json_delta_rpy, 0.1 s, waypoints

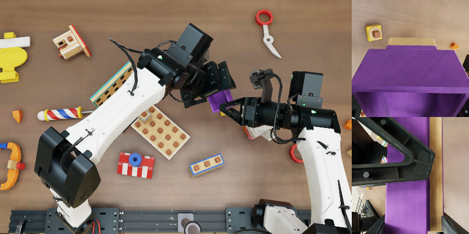R 274 -140 195, 32 81 -50, 30 -59 -75, 41. L 314 -115 198, 3 -64 -77, 17 -75 64, 86. Camera 32 -2 896, 29 -1 -96, 0 -100 1

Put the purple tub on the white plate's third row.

{"right": {"position": {"x": -0.4, "y": 0.0, "z": -0.3}, "rotation": {"roll": -0.5, "pitch": -0.3, "yaw": 0.6}, "grip": 0.26}, "left": {"position": {"x": -0.1, "y": -0.1, "z": 0.1}, "grip": 0.48}}
